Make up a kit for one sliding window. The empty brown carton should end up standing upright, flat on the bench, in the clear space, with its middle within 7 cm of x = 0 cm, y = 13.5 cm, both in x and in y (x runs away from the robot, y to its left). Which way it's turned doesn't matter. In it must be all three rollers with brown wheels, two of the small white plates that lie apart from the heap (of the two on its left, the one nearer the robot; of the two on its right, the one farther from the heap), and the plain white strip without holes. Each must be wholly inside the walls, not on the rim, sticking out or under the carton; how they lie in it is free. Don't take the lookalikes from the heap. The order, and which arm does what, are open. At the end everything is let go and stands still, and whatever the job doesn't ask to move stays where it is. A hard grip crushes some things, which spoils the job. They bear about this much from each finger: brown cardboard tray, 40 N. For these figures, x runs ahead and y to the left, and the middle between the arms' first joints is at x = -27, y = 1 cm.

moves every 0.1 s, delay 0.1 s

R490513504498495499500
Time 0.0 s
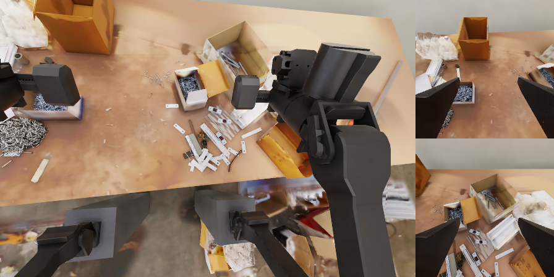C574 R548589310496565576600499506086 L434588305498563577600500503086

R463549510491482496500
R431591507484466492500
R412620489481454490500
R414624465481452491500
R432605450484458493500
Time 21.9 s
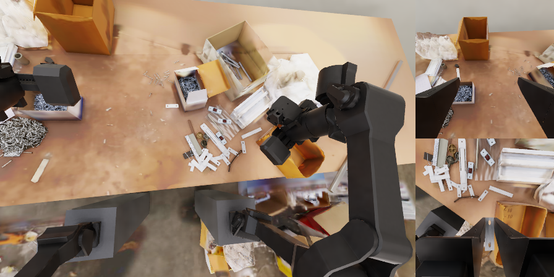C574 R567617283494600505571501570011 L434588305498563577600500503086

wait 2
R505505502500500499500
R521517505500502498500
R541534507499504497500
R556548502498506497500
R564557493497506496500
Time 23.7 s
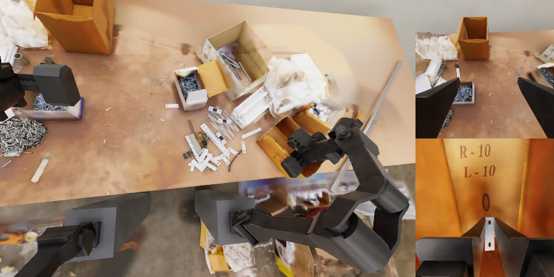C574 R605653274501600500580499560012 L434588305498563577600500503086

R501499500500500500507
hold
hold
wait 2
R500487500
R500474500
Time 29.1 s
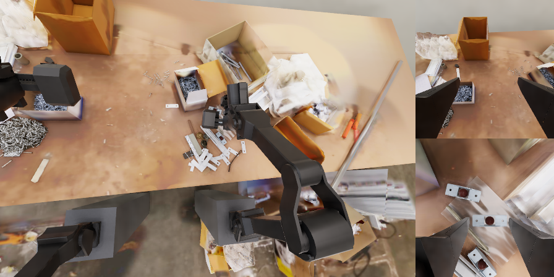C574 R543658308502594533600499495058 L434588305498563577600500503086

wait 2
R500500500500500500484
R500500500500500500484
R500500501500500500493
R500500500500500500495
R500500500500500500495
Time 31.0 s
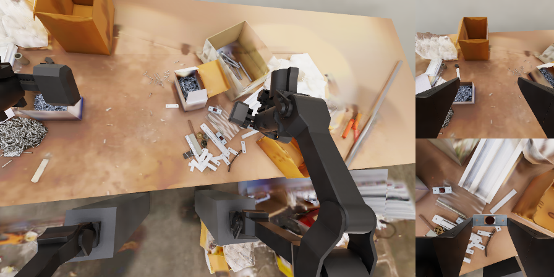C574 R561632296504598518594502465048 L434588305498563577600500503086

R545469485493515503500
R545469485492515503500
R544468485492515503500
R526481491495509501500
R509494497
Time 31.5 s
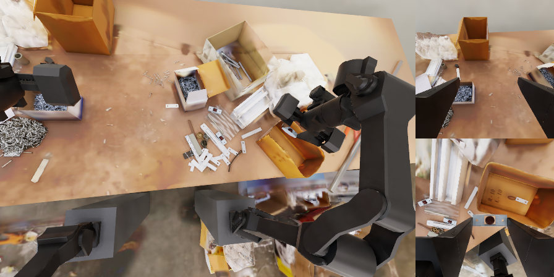C574 R583617289502600504582500443048 L434588305498563577600500503086

R500501500
hold
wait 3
R502505501
R508519503
R516535505500502501500
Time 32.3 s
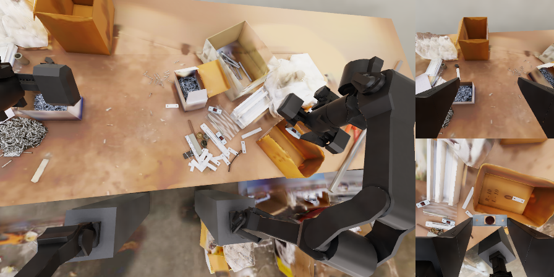C574 R584618289502600503581500442048 L434588305498563577600500503086

R521550503499503501500
R522558500498503501500
R520559495
R516554491499502501500
R512543490
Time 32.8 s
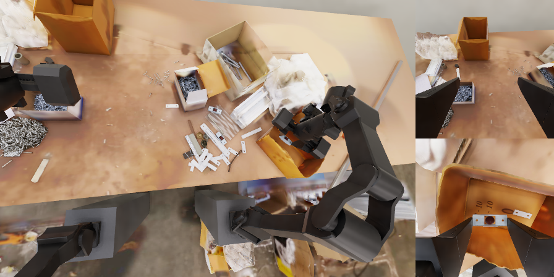C574 R594644288501600501579500439048 L434588305498563577600500503086

R507527492499502500500
R502511497
R500502500
hold
hold
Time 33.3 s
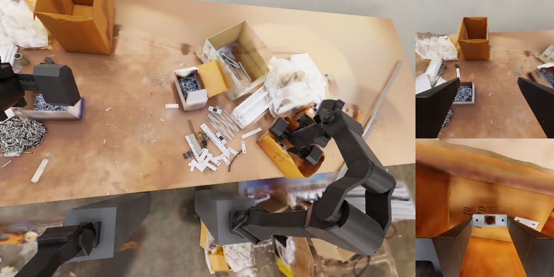C574 R596653285500600500578500437048 L434588305498563577600500503086

hold
hold
R501500500500500500515
R500500500500500500515
R500500500500500500509
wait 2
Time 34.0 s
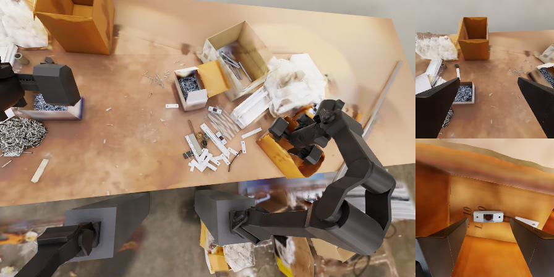C574 R596653285500600500578500437061 L434588305498563577600500503086

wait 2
R500490500
R500479500
R500465501504494498500
R498457501508488497500
R490456505510485496500
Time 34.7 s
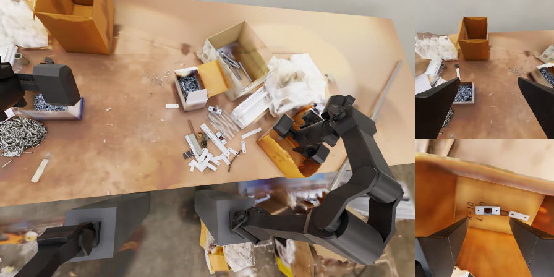C574 R596643285502600503580500441061 L434588305498563577600500503086

R481459509510486496500
R471466513509486496500
R468470516509486496500
R479484510506491498500
R493494503502497499500
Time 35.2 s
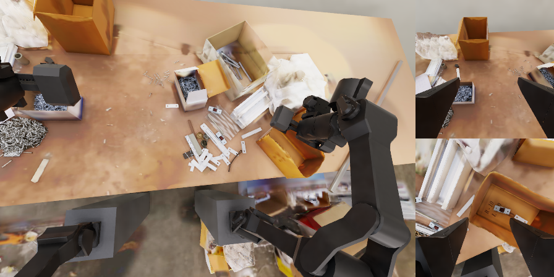C574 R585626291505598520593503462061 L434588305498563577600500503086

hold
hold
hold
hold
R497501503501499500500
R488505510502496499500
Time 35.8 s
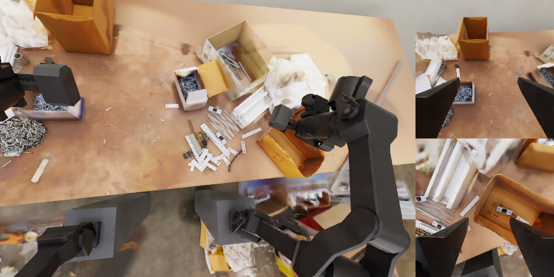C574 R584625291505598521593503464061 L434588305498563577600500503086

R476509518504492496500
R464512523506489495500
R453514526508487495500
R444514525509485495500
R437514521510485496500
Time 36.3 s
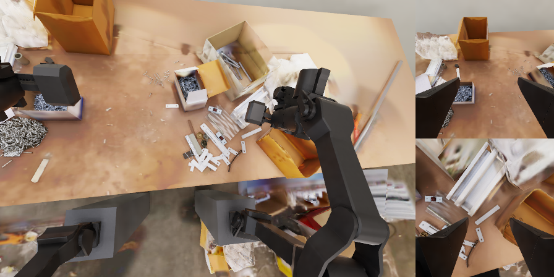C574 R567630302507595531598499481061 L434588305498563577600500503086

R436513515510485497500
R439511509510486499500
R447509503509488499500
R459507499507491500500
R475504498504495500500
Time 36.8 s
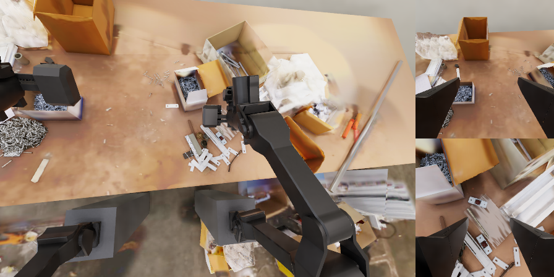C574 R538636307501588548600496505061 L434588305498563577600500503086

R491501499
hold
hold
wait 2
R500509507
R498529520
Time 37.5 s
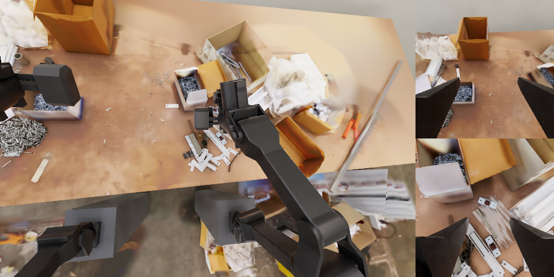C574 R533637307499587550600496508061 L434588305498563577600500503086

R499547528
R500542522
R501521509
R500506501
hold
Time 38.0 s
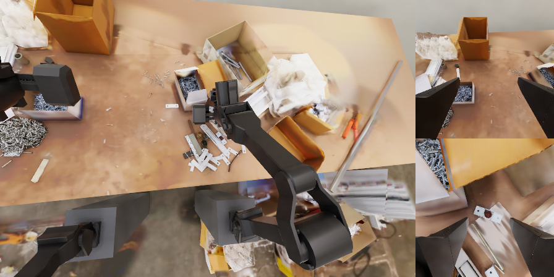C574 R534652316500587550600496507061 L434588305498563577600500503086

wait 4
R500506504
R499517510
R499518512
R500510507
R500502502
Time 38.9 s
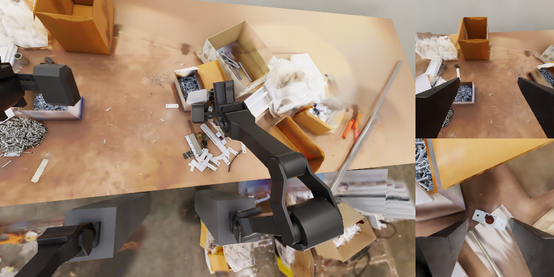C574 R533658318500587549600496507061 L434588305498563577600500503086

hold
hold
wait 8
R500500500501499500483
R500501500500499500483
R500498499500500500493
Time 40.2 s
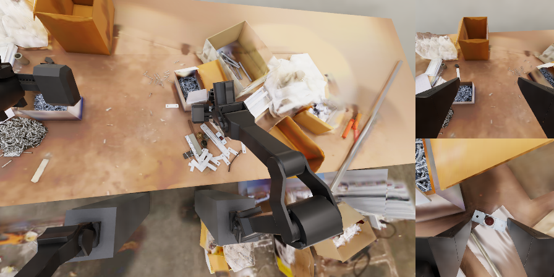C574 R533658318500587550600496508050 L434588305498563577600500503086

R500495498500500500495
R500496499500500500495
R500499500500500500495
R500500500500500500505
hold
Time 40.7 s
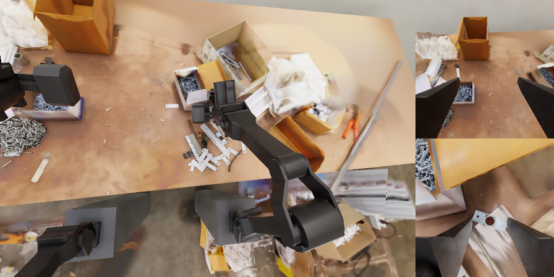C574 R533657318499587549600496508050 L434588305498563577600500503086

hold
R501495497
R503490493
R509482489499502501500
R514479486498505502500
R525474484495511503500
R533471482493515504500
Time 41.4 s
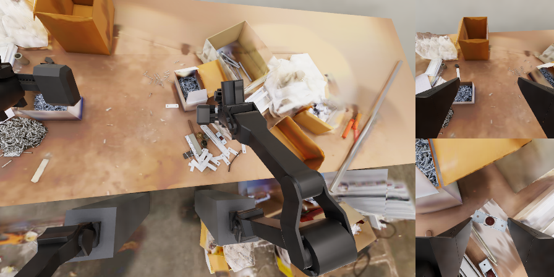C574 R538649313501588547600497503050 L434588305498563577600500503086

R536471482492516504500
R535473484493515504500
R535475484493514504500
R535474483493514504500
R534474483492514504500
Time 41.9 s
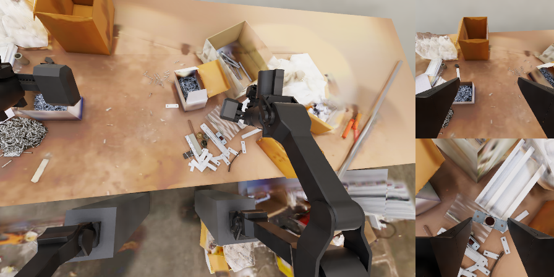C574 R555635305506594535597503477050 L434588305498563577600500503086

R534475483492515504500
R520485491496509503500
R506495497499503501500
hold
hold
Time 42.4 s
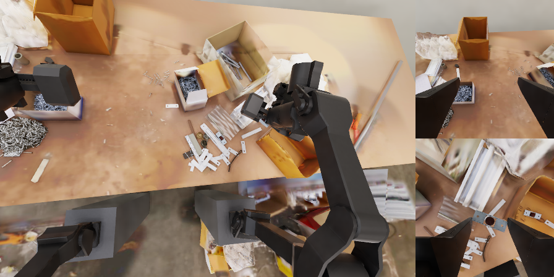C574 R566627300506596526592504461050 L434588305498563577600500503086

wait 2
R507500498498503501500
R525498493494511502500
R546495486489520504500
R557493479487526506500
R558492473487528507500
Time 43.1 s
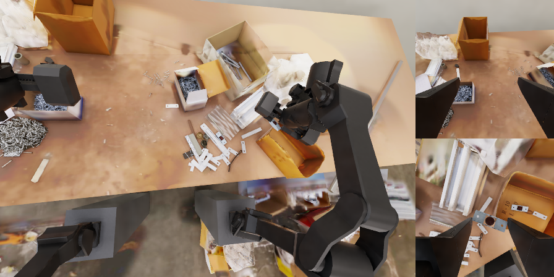C574 R578626296506599515583503444050 L434588305498563577600500503086

R547493472488524507500
R530495480492516505500
R512498491497506502500
hold
hold
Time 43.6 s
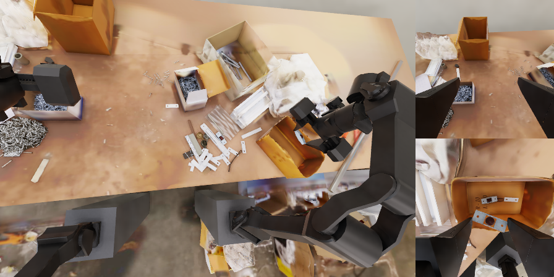C574 R594624287501600500564499423050 L434588305498563577600500503086

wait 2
R502506501
R511523502
R519543500
R523557496
R522559491
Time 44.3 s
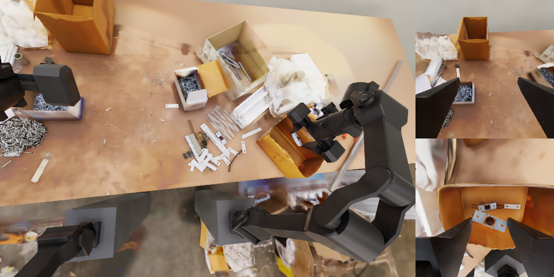C574 R599636287500600500564500423050 L434588305498563577600500503086

R517551490
R510533491
R504514496
R501502500
hold
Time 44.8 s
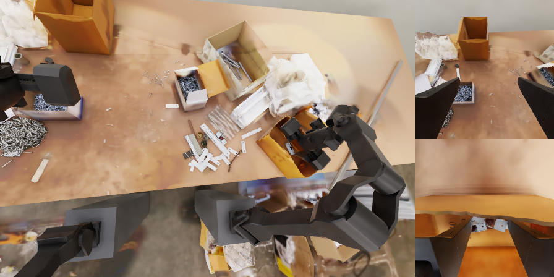C574 R605653283500600500564500423050 L434588305498563577600500503086

hold
hold
hold
R501500500500500500514
R500500500500500500510
R500500500500500500505
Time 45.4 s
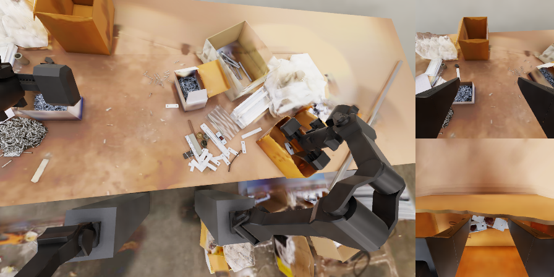C574 R605653283500600500564500423058 L434588305498563577600500503086

hold
hold
hold
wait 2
R500487499
R500474499
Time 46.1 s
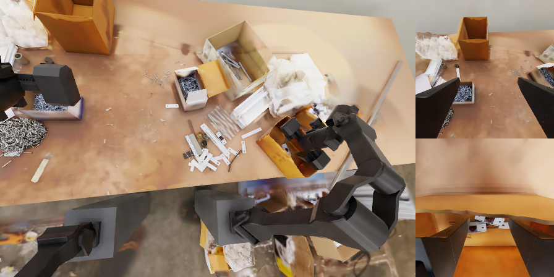C574 R605652283500600500564500423058 L434588305498563577600500503086

R496457501501501500500
R492448501
R477450503502502501500
R464457505502502502500
R455463507502502502500
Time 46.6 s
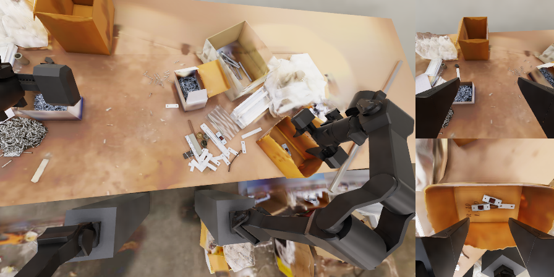C574 R599631284499600501563501422058 L434588305498563577600500503086

R452465506502501502500
R451467506502501502500
R452468506502502502500
R471480504
R491493501
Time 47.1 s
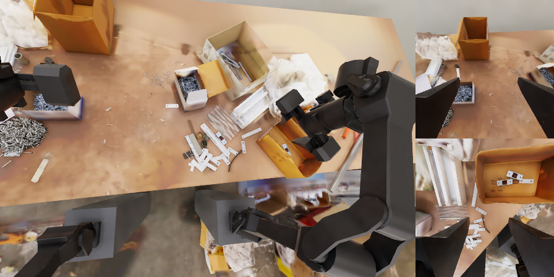C574 R576615287496600504560506420058 L434588305498563577600500503086

hold
hold
hold
R496505504
R484519511499500501500
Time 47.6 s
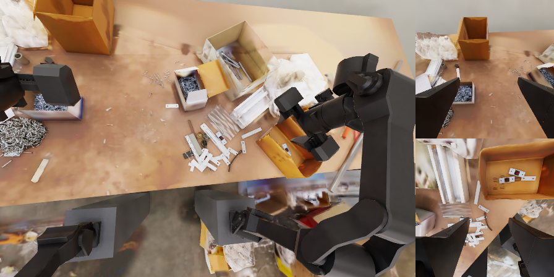C574 R575614287496600505560506420058 L434588305498563577600500503086

R468538519498500502500
R454553521497500502500
R444562516495500502500
R440563507495500502500
R445558496496500502500
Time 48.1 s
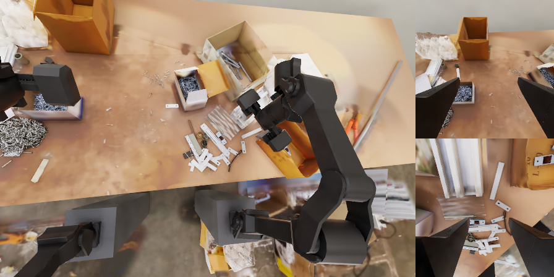C574 R555637295494600499560503420058 L434588305498563577600500503086

R455546490496500501500
R473529492
R489511497
R498502500
hold
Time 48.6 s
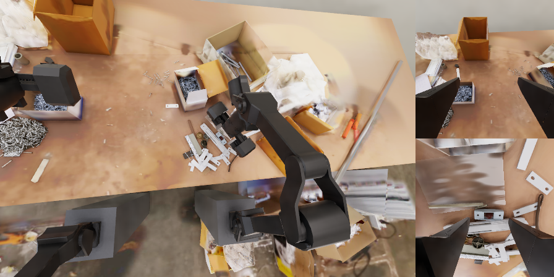C574 R539653292494600495560500420058 L434588305498563577600500503086

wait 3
R500506500
R500516500500498500500
R500519499499497500500
R500511499
R500503499
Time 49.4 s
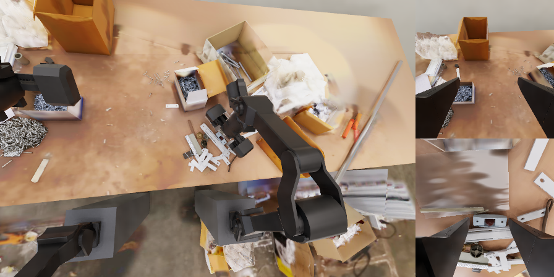C574 R539658292494600495562500421058 L434588305498563577600500503086

hold
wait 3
R500501500
R500501500500500500484
R500501500500500500484
R499501500500500500493
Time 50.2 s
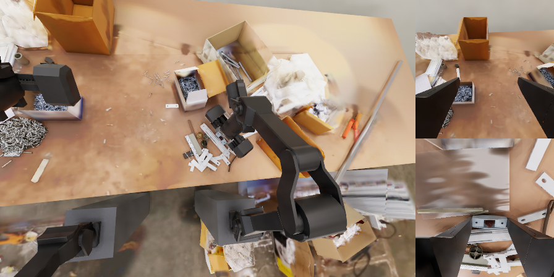C574 R539658292494600495562500422049 L434588305498563577600500503086

R500501500500500500495
R500500500500500500495
R500500500500500500495
R501494500500500500505
R504488499
R510479498
R515474497501499499500
R526472494502498498500
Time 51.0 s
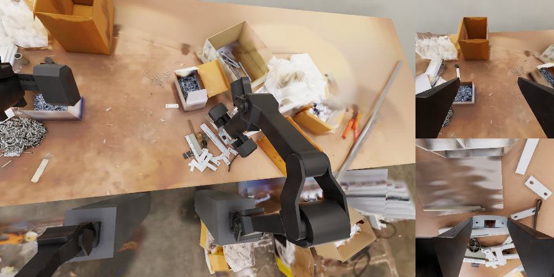C574 R542653291494600494562499421048 L434588305498563577600500503086

R534470492502498498500
R541469490502498498500
R542469489502497498500
R543469487502497498500
R543469488502497498500
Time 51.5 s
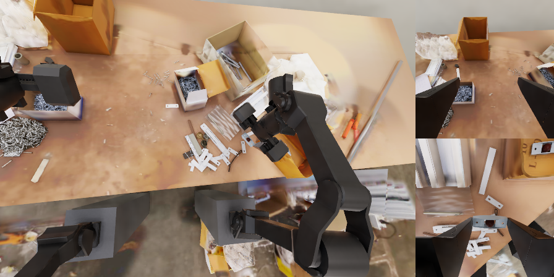C574 R560638286496600496565500424048 L434588305498563577600500503086

R542470488502498498500
R542469488501498498500
R542469488501497497500
R543469488502497497500
R525482493
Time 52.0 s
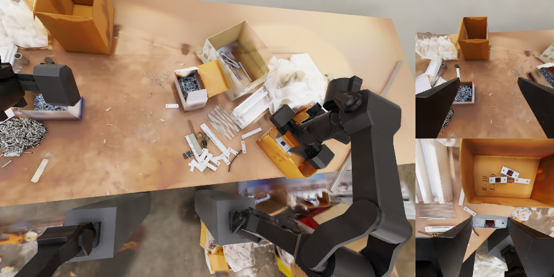C574 R582623280500600499568499426048 L434588305498563577600500503086

R508494498
hold
hold
hold
hold
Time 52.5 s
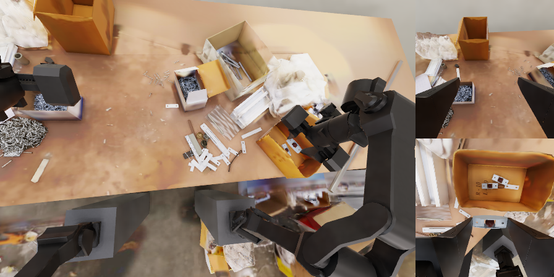C574 R586620279501600500568499427048 L434588305498563577600500503086

R503503500
R509516502
R516532503
R521544502
R523551498
R521553493
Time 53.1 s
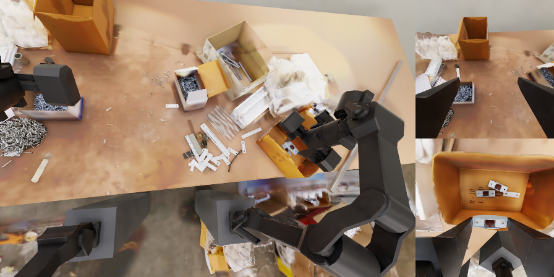C574 R593634280501600500568499427048 L434588305498563577600500503086

R517549490
R513538490
R507524493
R503509497
R501502499
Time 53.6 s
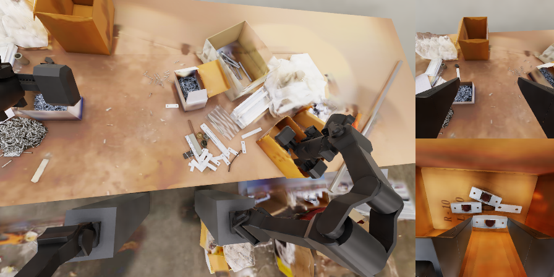C574 R599653275500600500568500427048 L434588305498563577600500503086

hold
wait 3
R500499501500500500514
R500500500499500500513
R501500501500500500508
hold
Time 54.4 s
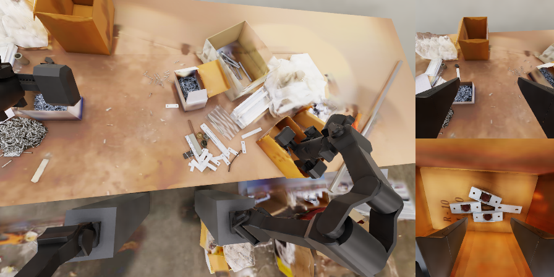C574 R599653275500600500569500427061 L434588305498563577600500503086

hold
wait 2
R500480500500492499500
R499461499500484499500
R499451499500480499466
R500452499499480500466
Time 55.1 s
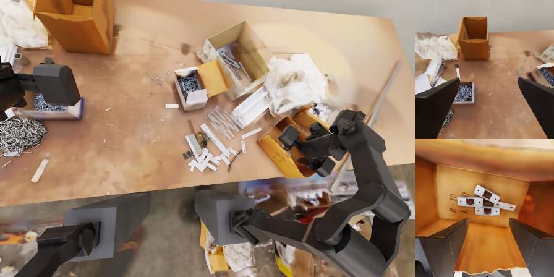C574 R599643275500600500578500437053 L434588305498563577600500503086

R501471500500488500481
R500490500500496500500
hold
hold
hold
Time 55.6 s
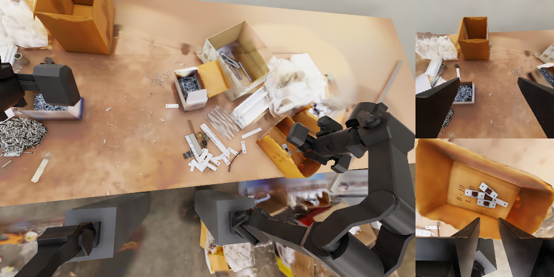C574 R599633275500600500586500449026 L434588305498563577600500503086

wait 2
R500500501500499500500
R501500502500496500500
R503499504500491500500
R504499506500486500500
R505498507500482500500
R505498509499479500500
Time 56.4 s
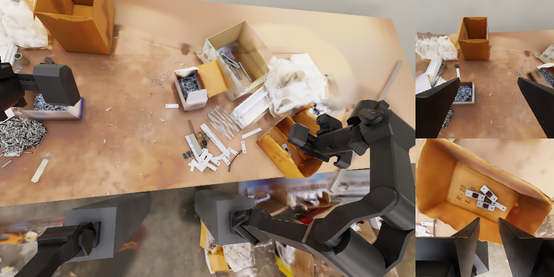C574 R601633277500600500592500461026 L434588305498563577600500503086

R507498510499476499500
R508498511500474499500
R508498511500473500500
R508499512500473500500
R507500512499472500500
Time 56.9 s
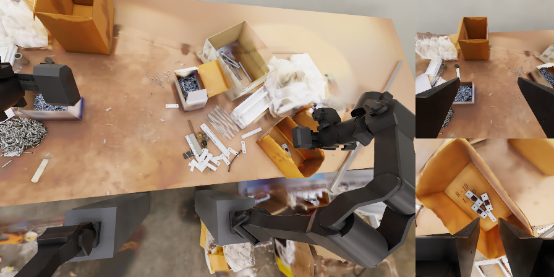C574 R604632282500600500600500504026 L434588305498563577600500503086

R507499511499472500500
R507499511500474500500
R506500510500476499500
R506500510500478499500
R505500508499480500500
